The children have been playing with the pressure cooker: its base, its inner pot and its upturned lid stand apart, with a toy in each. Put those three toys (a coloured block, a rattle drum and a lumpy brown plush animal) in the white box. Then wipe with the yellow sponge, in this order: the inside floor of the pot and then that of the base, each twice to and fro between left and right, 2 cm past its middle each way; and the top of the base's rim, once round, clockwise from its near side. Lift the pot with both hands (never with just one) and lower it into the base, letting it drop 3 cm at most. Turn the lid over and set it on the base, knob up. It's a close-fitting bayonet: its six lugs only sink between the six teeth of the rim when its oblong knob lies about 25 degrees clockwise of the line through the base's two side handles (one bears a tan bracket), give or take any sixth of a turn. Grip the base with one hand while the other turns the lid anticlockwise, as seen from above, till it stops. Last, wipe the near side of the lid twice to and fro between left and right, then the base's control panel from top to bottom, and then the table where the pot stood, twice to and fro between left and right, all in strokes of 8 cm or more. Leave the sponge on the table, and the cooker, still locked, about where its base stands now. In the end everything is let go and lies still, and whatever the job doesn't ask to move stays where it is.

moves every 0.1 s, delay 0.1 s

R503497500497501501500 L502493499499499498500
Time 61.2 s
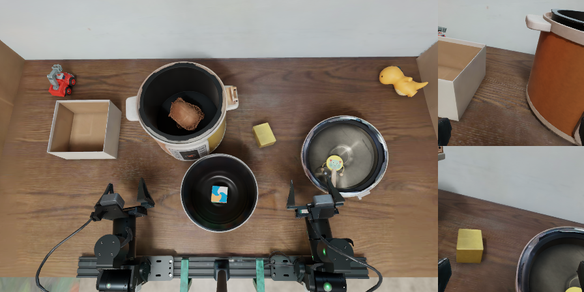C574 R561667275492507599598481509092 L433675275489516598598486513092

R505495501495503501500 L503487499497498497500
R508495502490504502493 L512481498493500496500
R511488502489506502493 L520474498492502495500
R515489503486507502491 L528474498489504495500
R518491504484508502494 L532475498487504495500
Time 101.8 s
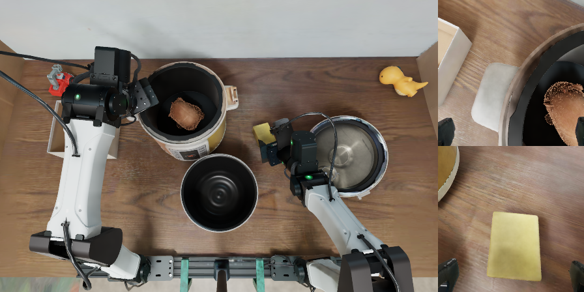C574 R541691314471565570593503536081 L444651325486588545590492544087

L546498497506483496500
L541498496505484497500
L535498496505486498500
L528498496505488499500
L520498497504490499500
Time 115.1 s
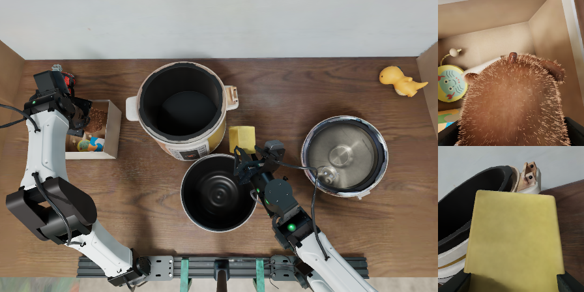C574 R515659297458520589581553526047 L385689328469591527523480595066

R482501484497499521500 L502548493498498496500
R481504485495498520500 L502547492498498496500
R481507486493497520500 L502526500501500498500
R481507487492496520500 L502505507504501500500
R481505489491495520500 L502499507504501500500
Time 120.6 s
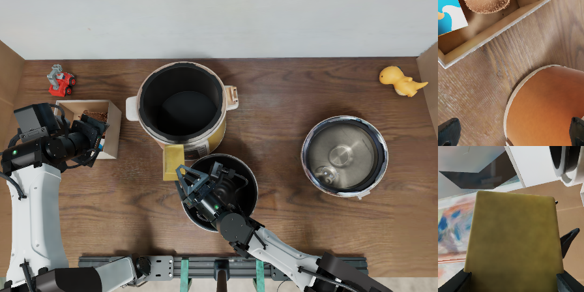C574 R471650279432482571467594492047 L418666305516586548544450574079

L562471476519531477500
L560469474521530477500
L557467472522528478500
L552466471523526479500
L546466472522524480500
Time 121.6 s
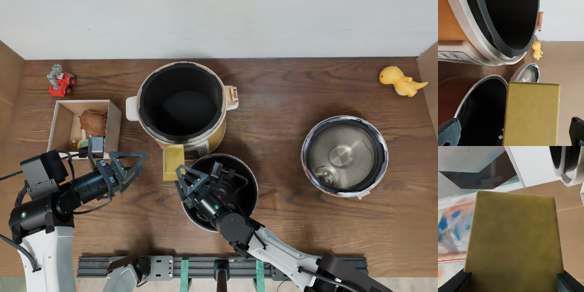C574 R471650279432482571467594492047 L455646282576540551537409516079

L506491496507506494500
L503495499505504496500
L501497501503502497500
L500497501502502497500
L500497502502502498500
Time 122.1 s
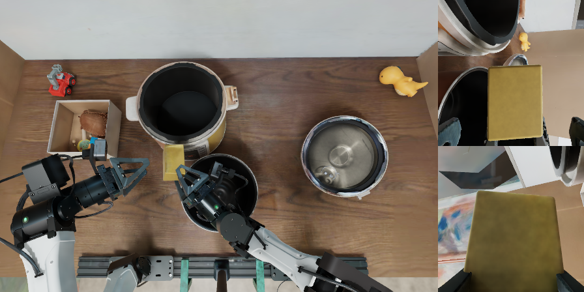C574 R471650279432482571467594492047 L457643279581533549533406509079

L499497502503501498500
L499498503
L499499503
hold
L499502501
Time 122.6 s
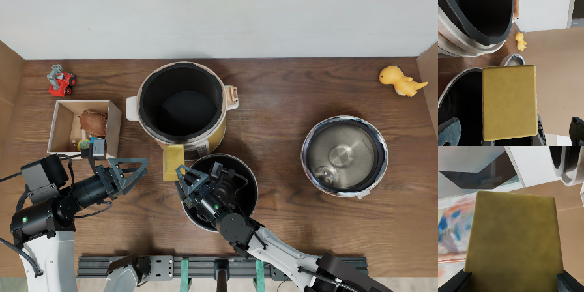C574 R471650279432482571467594492047 L457642280582531549532405507079

L499501501
hold
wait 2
L506508504494498500500
L512515508489496499500
L519517511488496499500
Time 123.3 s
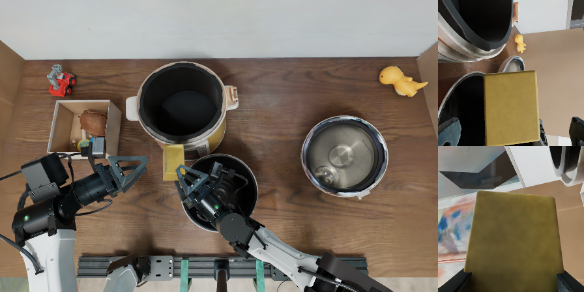C574 R471650279432482571467594492047 L457643282581530550532405505079

L522514510489497499500
L519510508491497499500
L516508506492496499500
L513506505494497500500
L512505504495497500500
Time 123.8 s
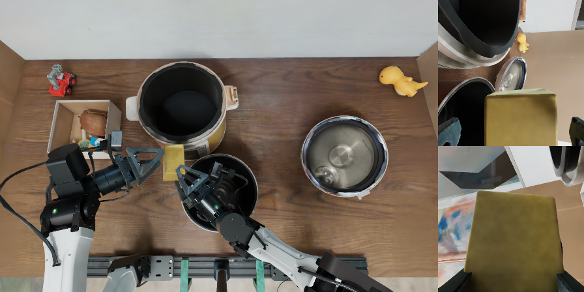C574 R471650279432482571467594492047 L464648286582532548531405510079

L510504504497498500500
L510504504497498501500
L507503503497498501500
L508501502499499501500
L508501502501500500500
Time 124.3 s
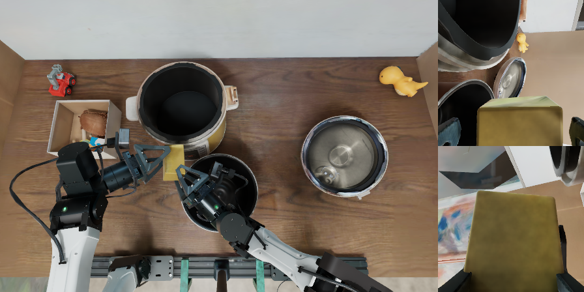C574 R471650279432482571467594492047 L468649288582531548530405510079

L509500501
L507500500
L505500499
L504500500
L503500500
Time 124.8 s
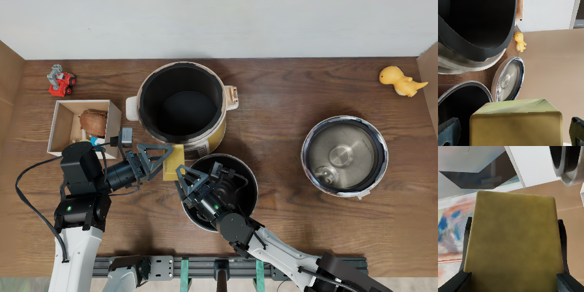C574 R471650279432482571467594492047 L469648288583530547530405508079

L503500500500499501492
L503500500500499502492
L502500499500499501483
L501499499500499501483
L500499499500500500483
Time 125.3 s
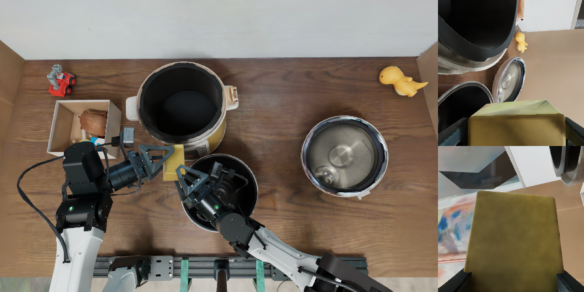C574 R471650279432482571467594492047 L470649289582531548530405509061

L500499500500500500483
L500500500500500500483
L500500500500500500483
L500500500500500500492
L500500500500500500492
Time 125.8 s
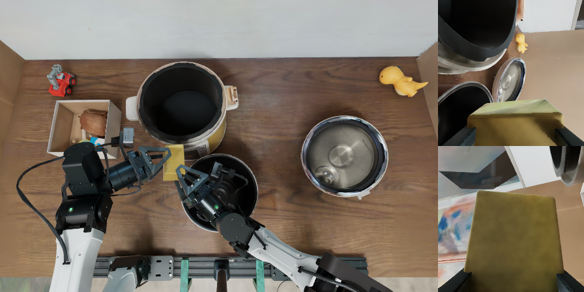C574 R471650279432482571467594492047 L470649288582531548531405509046

L500500500500500500492
hold
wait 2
R501499500500500500527
R501499500500500500527
R501499500500500500513
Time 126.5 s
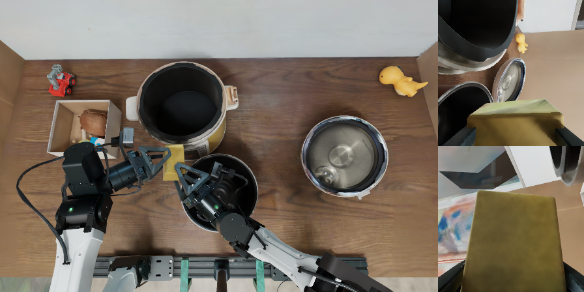C574 R471650279432482571467594492066 L470649289582531548531405509046

R501498500
R501498500
R501497500
R512502493500500499500 L496495496503502501490
R523506486500500498500 L492491493505503501490
R534511479 L491489494508503504490
R537513476500501497500 L489487497510501506490
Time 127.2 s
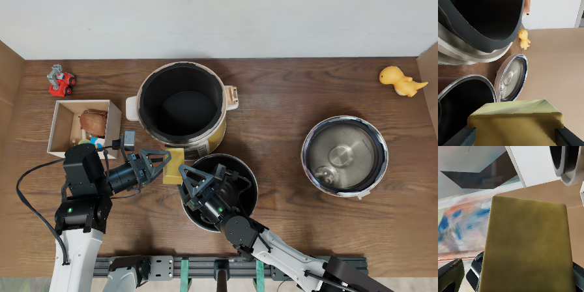C574 R475650277431483571468594492073 L470650286583533546531406512046

R533515479501501495500 L493489498511501510490
R529518484501502493500 L496491498511502512490
R527524494500504489500 L499492498511502514490
R526528502499506487500 L502494499511502515490
R525525507500506486500 L507495498511504516490
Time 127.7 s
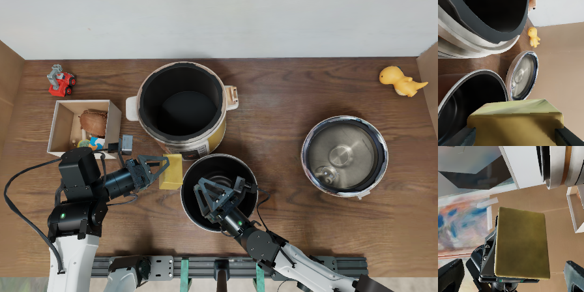C574 R486655270431487571473596492073 L469651283580539546541409507046

R524524509501506485500 L508496498511504517490
R523516511502507485500 L509497499511504517490
R521511511503507485500 L508497499511504517490
R521503512505507485496 L508498499511505517490
R521495513506508485500 L507498499511505517490
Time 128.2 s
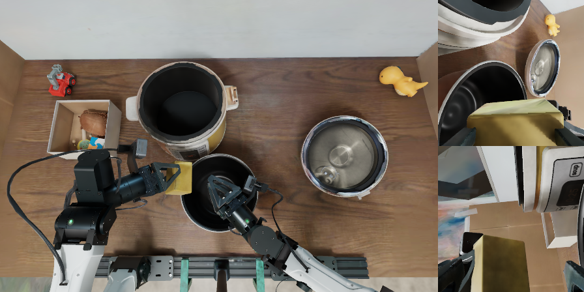C574 R494661274435500576491599493072 L474653279575551543557418497046

R520492512507507484495 L507497499511505517490
R520488511508507484500 L507496499511505517490
R521490509508507481500 L507496500511505517490
R522492508508507479500 L506497500510505516490
R523491508509506478500 L506498500510506516490
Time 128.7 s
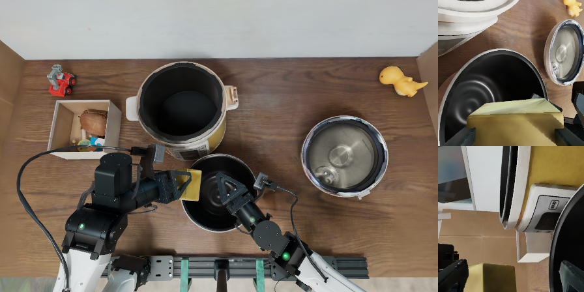C574 R501661276442512580516599496067 L479656275568562540572432485046

R523491507509506477500 L506498500510506516490
R522493506508505475495 L507498501510506516490
R521493505507504475495 L507498501510506516490
R519494504507503475494 L506499502510506516490
R518495502507502475500 L506499502509506515490
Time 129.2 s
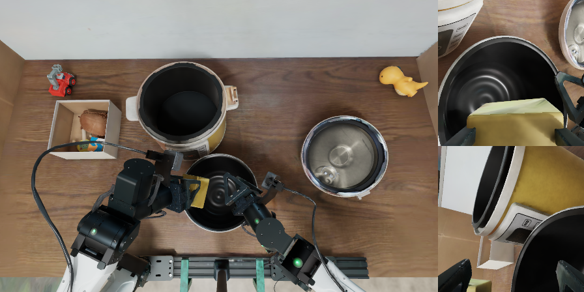C574 R508661276450526583547588500061 L484658272559571538580448472046

R517497500507501475500 L506500501509507515490
R516498499507499475500 L507499501509507515490
R517499499506499475500 L507499501509507515490
R516500499506499474500 L507499502510507515490
R516500498506498474495 L507499502510507515490
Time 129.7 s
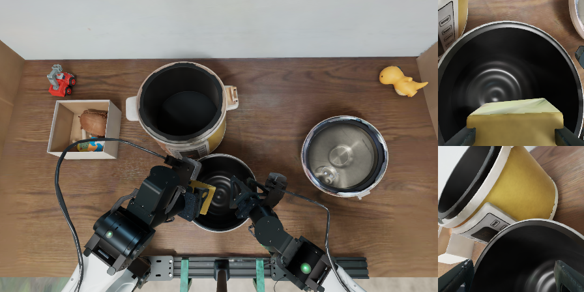C574 R515663275460539583574567504059 L488660268551578536584465459046

R515500498505497474495 L507500501509507515490
R516501498505497475494 L507499501509507514490
R515501498505496475500 L506499501509507513490
R515503497504496474500 L506499501508507512490
R514502497503496476500 L505499502508506511490
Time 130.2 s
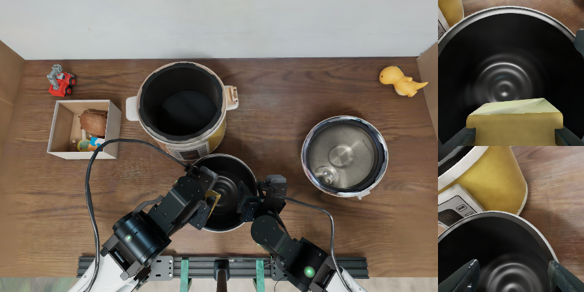C574 R520666273471550582592538510051 L492663264541584536583482447046

R510499499503497483500 L504497504507504508490
R509500500503498485500 L503496505506503506490
R509502499502498485500 L503496504505503506490
R509502498502498485500 L504496503505504506490
R506500500502499490500 L503495504504503504490
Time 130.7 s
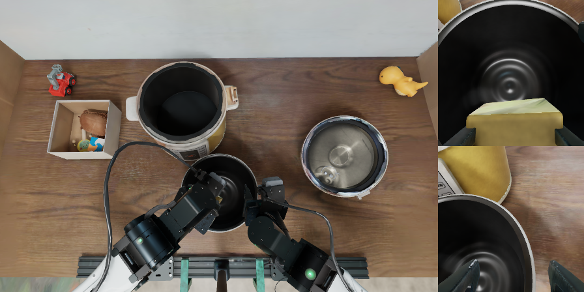C574 R524668271478555580597516515051 L494665262536586537580492441046

R506499500502499491495 L503495505504502504490
R508501499501498489495 L504495504504503504490
R506500500501499491500 L504495504504502503490
R504499501501500494500 L503495504503501502490
R503499501500501496500 L503495503503500502490
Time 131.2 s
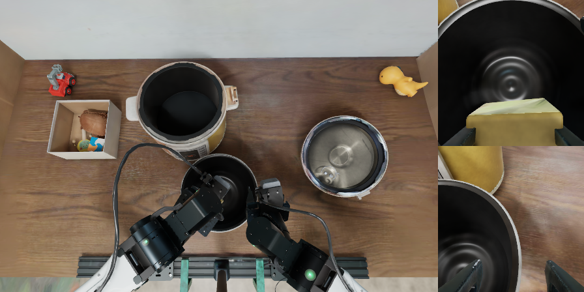C574 R526669270482558580598505519046 L494666261533586538579496438046

R503500501500501497500 L503495504
R502499501 L503495505
R502498501 L502495506
R502498501 L502494505
R502498501 L502494505
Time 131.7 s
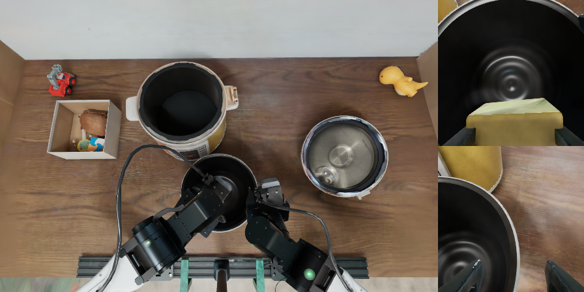C574 R526669270483558579598503519046 L495666261533587538578498438046

R501498501 L502494505
L502495504
L501497503
L500498501
hold
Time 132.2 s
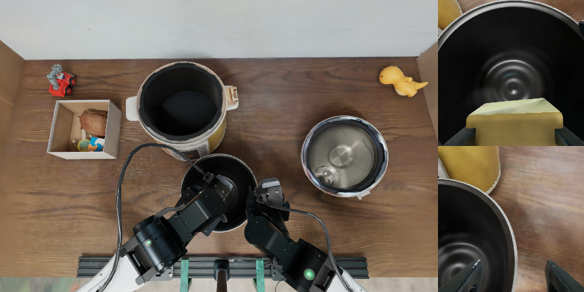C574 R526669271484558580598502518046 L495665262532586540578499438046

hold
hold
R501513502498499499500 L500515500497500500490
R501526504496499498500 L500530500495500500490
R500530506496499499495 L502543504495500498490
R503534506495499497495 L502552506494499498490
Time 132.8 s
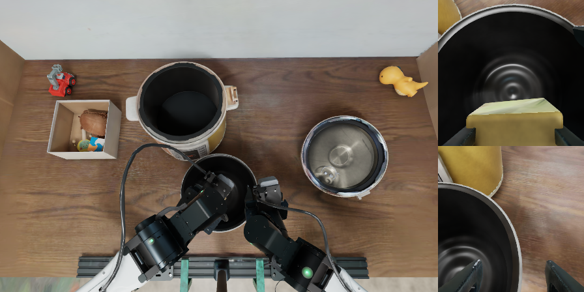C574 R525669272483557580598502519045 L497667263534585541579499438046

R504526504496499498500 L500540504495499499490
R504524503497499498500 L501540504495500498490
R504525503497499499500 L504541507497499496490
R504526502496499498500 L502544506496499497490
R505526502496499498500 L507539506497499498490
